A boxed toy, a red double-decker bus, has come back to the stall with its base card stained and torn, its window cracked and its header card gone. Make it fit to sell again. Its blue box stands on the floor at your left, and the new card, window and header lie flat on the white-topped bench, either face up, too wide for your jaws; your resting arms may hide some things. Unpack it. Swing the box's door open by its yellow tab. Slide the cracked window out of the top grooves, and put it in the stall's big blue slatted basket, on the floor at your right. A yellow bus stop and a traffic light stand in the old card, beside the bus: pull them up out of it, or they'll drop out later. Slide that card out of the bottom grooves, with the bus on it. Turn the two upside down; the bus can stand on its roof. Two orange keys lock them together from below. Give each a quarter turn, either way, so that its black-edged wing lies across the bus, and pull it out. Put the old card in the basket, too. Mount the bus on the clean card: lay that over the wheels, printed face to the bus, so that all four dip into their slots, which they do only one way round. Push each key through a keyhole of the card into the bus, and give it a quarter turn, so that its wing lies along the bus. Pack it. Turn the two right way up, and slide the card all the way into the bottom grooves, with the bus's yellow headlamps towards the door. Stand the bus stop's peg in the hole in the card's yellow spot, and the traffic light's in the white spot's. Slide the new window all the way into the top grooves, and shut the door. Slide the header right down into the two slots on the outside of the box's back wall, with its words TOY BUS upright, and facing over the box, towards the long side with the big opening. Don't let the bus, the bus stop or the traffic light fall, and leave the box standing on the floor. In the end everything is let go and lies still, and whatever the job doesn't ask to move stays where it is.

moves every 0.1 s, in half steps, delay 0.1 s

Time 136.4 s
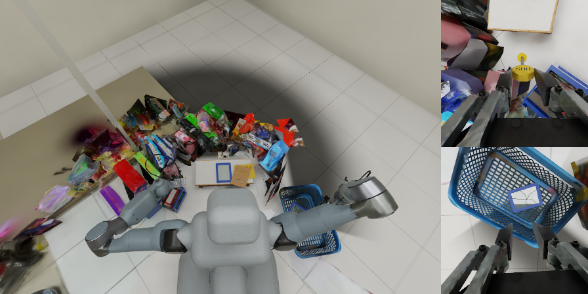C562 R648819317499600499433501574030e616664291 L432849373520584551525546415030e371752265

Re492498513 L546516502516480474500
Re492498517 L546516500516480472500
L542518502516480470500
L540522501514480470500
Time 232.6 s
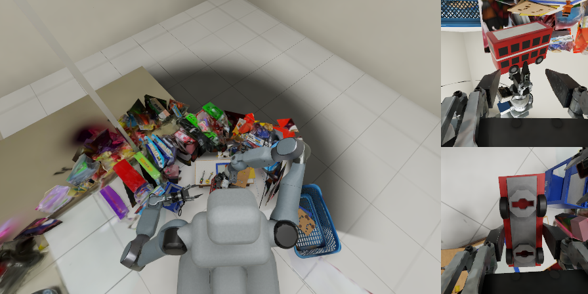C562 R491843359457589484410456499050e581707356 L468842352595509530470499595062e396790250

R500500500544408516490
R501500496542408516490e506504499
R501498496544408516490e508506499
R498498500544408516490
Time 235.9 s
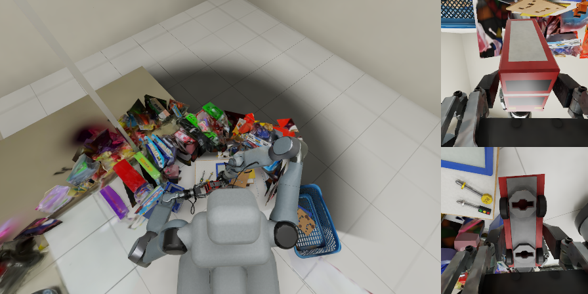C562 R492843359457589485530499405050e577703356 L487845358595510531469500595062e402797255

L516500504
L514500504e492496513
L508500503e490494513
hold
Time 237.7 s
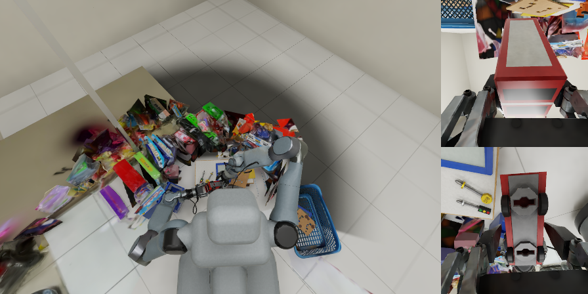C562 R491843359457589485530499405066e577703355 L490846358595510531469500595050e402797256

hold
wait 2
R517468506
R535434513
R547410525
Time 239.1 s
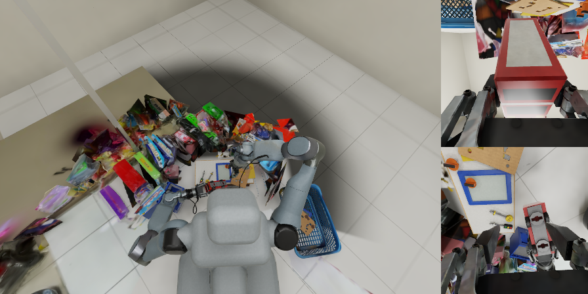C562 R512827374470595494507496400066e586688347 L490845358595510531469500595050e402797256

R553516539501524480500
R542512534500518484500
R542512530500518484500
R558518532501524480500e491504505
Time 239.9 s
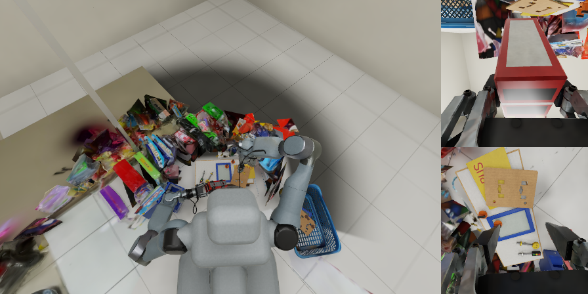C562 R531832385494600499476498403066e582689349 L490845358595510531469500595050e402797256

R528536514501510492500e468510514
R523560509501508492500e461526523
R529566506499508490500
R518568502499504494500
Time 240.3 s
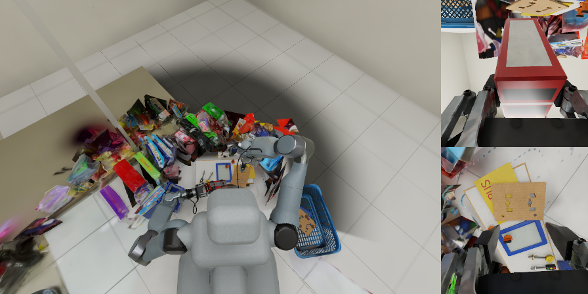C562 R536841388499600500470500405066e577694352 L490845358595510531469500595050e402797256

R508572501
R504572499
R506550499
R504542501
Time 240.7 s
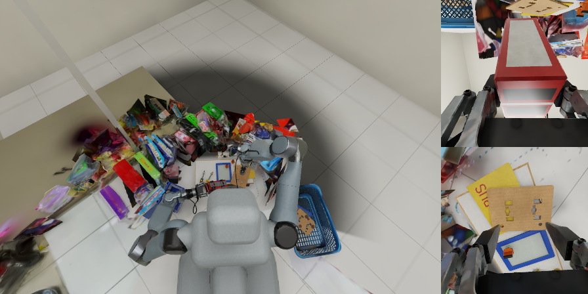C562 R537854387500600499469499405066e575703356 L490845358595510531469500595050e402797256

R504540503
R504538499
R504530501
R504524503
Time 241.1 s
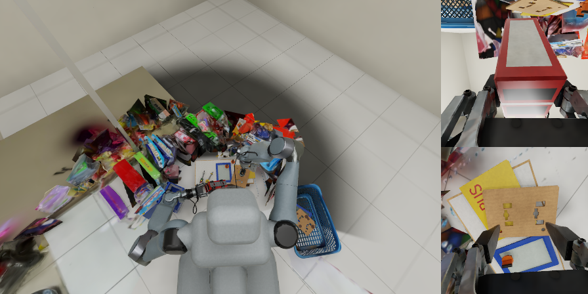C562 R536860388500600499469500405066e574708357 L490845358595510531469500595050e402797256

R504520503e512524504
R504518501e514524502
R500518500
R502516500
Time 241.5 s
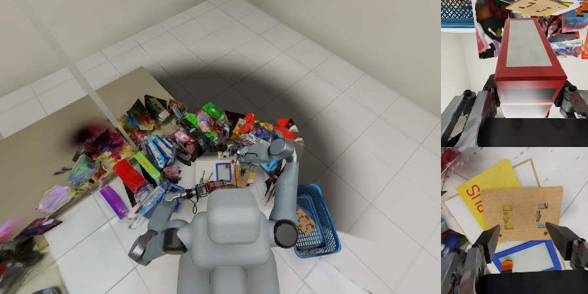C562 R537864388501600499470500405066e575712358 L490845358595510531469500595050e402797256

R502516502
R502512502
R502506500
hold
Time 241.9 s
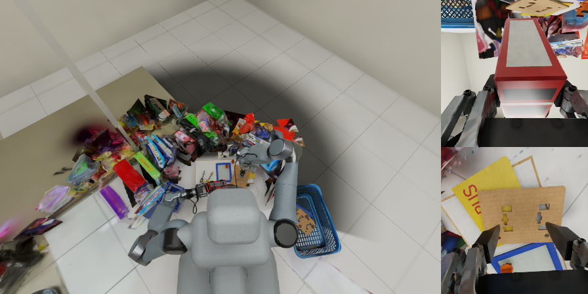C562 R537866388501600499469500405066e575714359 L490845358595510531469500595050e402797256

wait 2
R502506500
R500512500
R500512500
R502514500
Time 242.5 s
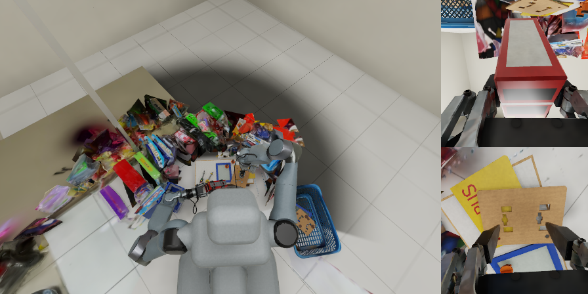C562 R536867387501600499470500405066e574716359 L490845358595510531469500595050e402797256

R502514500
R502512500e510516501
R500512500500502500500e510516499
R498514500
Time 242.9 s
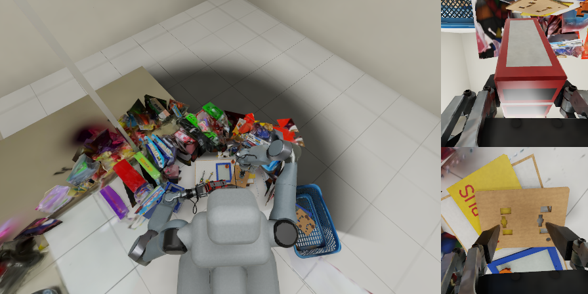C562 R537870388501600500469500405066e575718359 L490845358595510531469500595050e402797256

R498512500
R500512502
R498514502
R498512500
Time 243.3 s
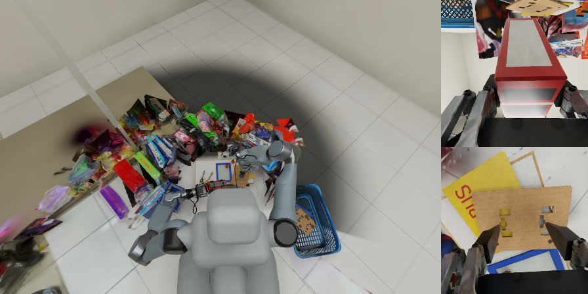C562 R536872387501600499469500405066e575720359 L490845358595510531469500595050e402797256

R500512500
R500514502
R500512500
R500512500e510516499
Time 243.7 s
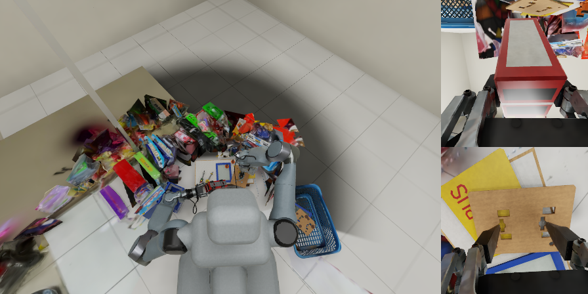C562 R536875387500600499469500405066e575723360 L490845358595510531469500595050e402797256

R500514502e510518499
R500512500
R500510500
R500512502
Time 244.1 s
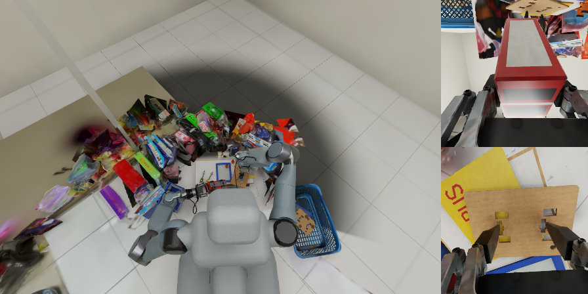C562 R536877387501600499469500405066e575725360 L490845358595510531469500595050e402797256

R500512502
R500512502
R500514502
R500512500
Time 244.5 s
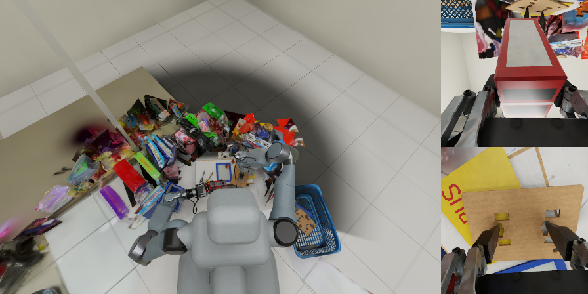C562 R536879387500600500469500405066e575727360 L490845358595510531469500595050e402797256

R500506500
hold
hold
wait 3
R502500500500500502460
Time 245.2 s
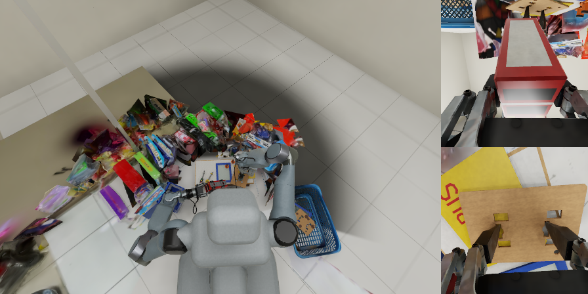C562 R536880387500600500469500405066e575728360 L490845358595510531469500595050e402797256

R502500500500500502460
R501502496500500500460
R503502496500500500460
R503502494498500500460
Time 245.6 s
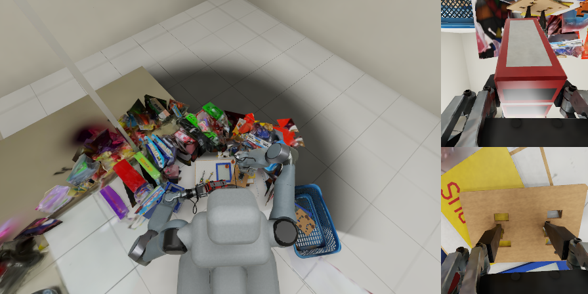C562 R536880388500600500469500405062e575728360 L490845358595510531469500595050e402797256

R501502494
R501502496
R503502496
R503502496
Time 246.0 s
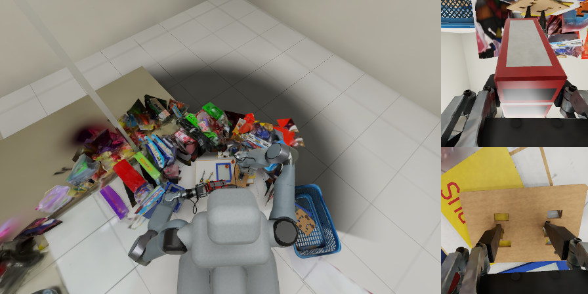C562 R536880388500600500469500405062e575727360 L490845358595510531469500595050e402797256

R503502496
R503502496
R503502496
R501502496
R501472496
R501442496
R499410508
R494396513
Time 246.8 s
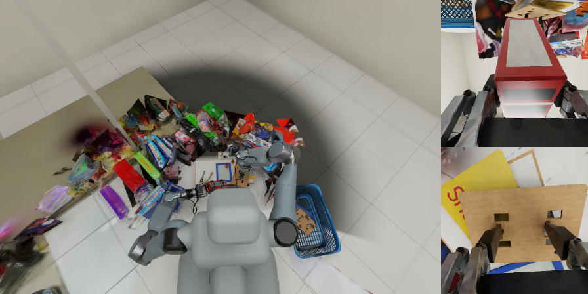C562 R537871387501600499469499405062e577719359 L490845358595510531469500595050e402797256

R490386517502502502490
R487384518501504504490e497400477
R478386517501512508490e495404475
R473388519501520508490
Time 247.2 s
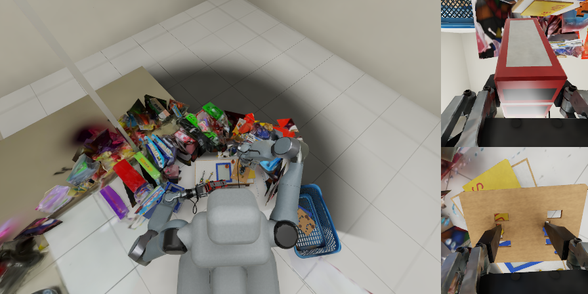C562 R534849389497600498464497407062e579703355 L490845358595510531469500595050e402797256

R466398512496526512490
R455408508496530516490
R453420504496532518490e496442473
R453424502496530518490e483440474
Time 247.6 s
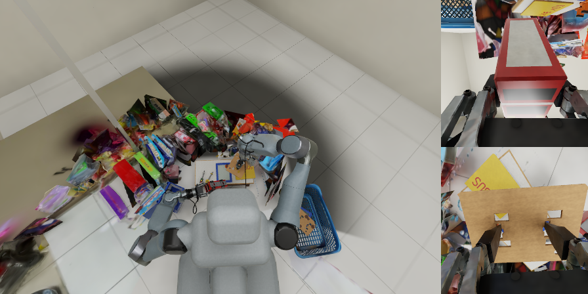C562 R526831390486599495445488418062e582692350 L490845358595510531469500595050e402797256

R464434501494530511490
R462442495492532513490
R457450488492530515490
R457454486492530515490e491466481
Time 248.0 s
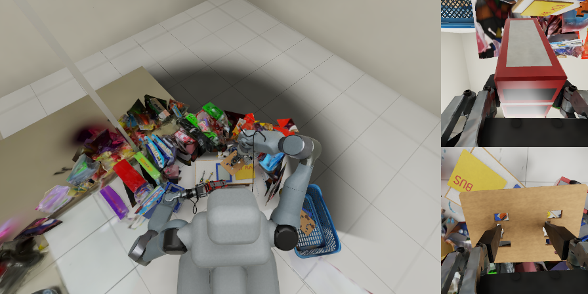C562 R518820389475597494428477434062e581684346 L490845358595510531469500595050e402797256

R456462482490528515490e484468484
R464470481488528511490
R480486487493516507490
R480490485493514507490
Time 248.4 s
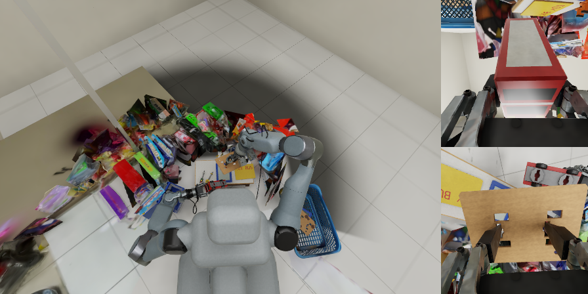C562 R511814385465594493420466450062e580680343 L490845358595510531469500595050e402797256

R474490482491520509490
R476492483493516507490
R487494490497508504490
R489496490496508503490
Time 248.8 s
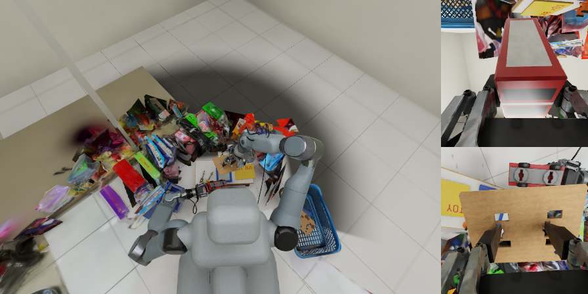C562 R506813382460591492417460461062e581680343 L490845358595510531469500595050e402797256

R487494490495510505490
R487496490496508503490
R489498490496508503490
R487498490496508503490e514506500
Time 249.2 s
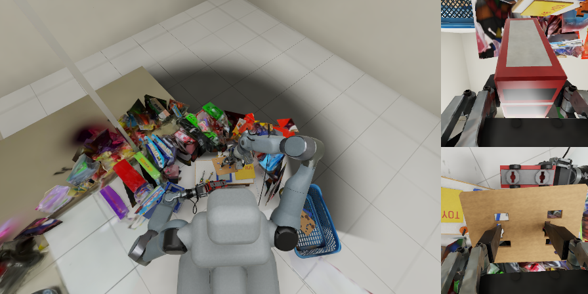C562 R504813380457590491416456468061e582680343 L490845358595510531469500595050e402797256

R487498488496508503490e518508500
R485496490497506506490
R491496495
R496496497
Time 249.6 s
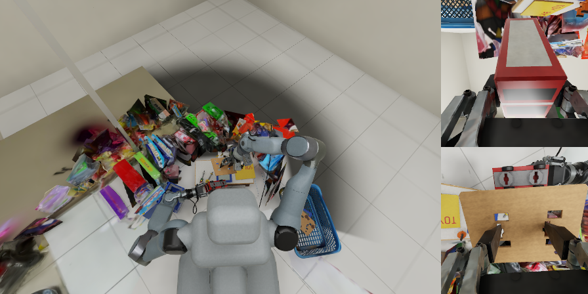C562 R503813379454589491416454473061e583681343 L490845358595510531469500595050e402797256

R496496499
R496496499
R496496499
hold
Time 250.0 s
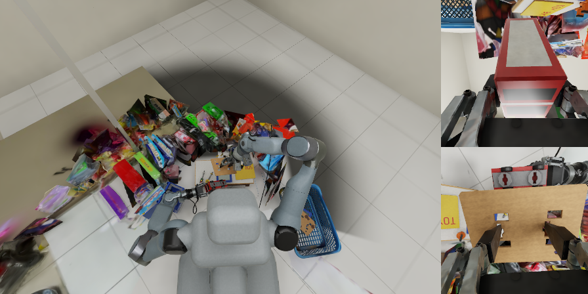C562 R502813378454588491416453473061e583681343 L490845358595510531469500595050e402797256

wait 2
R497518477498500498490
R494538455496498497490
R494548439492496497490
R494550441492496497490
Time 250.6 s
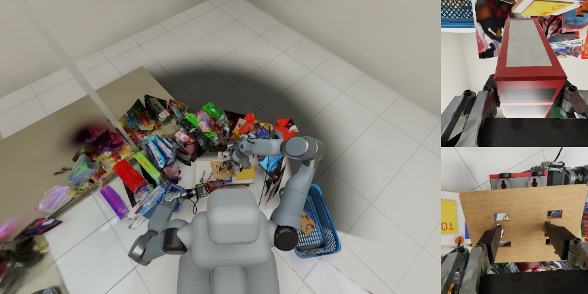C562 R501818372455589489416454473061e583683345 L490845358595510531469500595050e402797256

R494550443494496497490e504534519
R495546445494498497490e509536519
R493528463
R491526479
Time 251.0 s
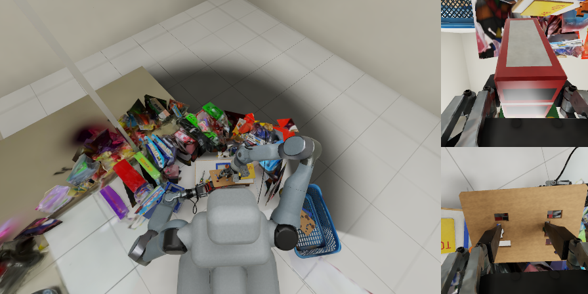C562 R500826363456589486415454474061e583689348 L490845358595510531469500595050e402797256

R488530486
R488530484498498498490e502536516
R491524489e510536513
R489518494
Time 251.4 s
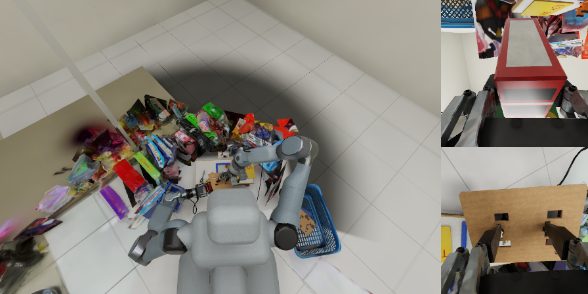C562 R498831360457589485415455473061e582693350 L490845358595510531469500595050e402797256

R492516497
R494514497
R495514495e509526507
R495514495e513528508
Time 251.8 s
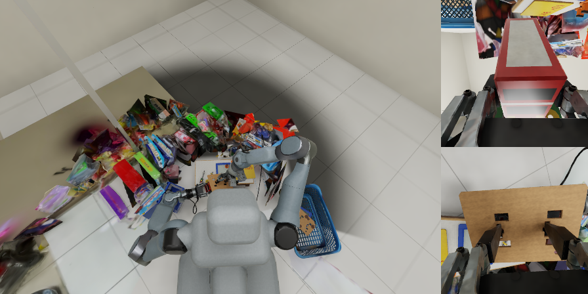C562 R497834359458589485415455473061e583697352 L490845358595510531469500595050e402797256

R493512495
R496506499
hold
hold
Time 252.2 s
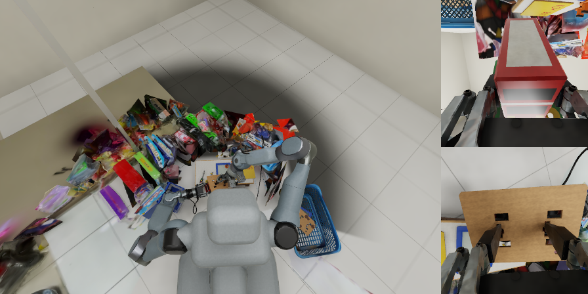C562 R496836359457589485415455474061e584699352 L490845358595510531469500595050e402797256

hold
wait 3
R498506498
R496510497498498500490
R494512499
